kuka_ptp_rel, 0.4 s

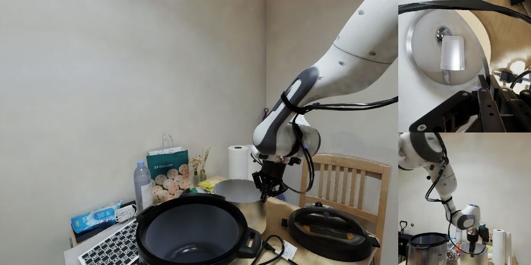R joints -2 24 -8 -121 26 156 -132, 624 -116 160, 24 7 -97, -95 -17 -25, 8. Camera 201 468 535, 81 -57 -16, -58 -81 -5

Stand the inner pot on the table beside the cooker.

PTP_REL {A1 -0.58, A2 1.25, A3 0.85, A4 0.01, A5 0.70, A6 1.40, A7 -0.69}
GRIP(0.2)
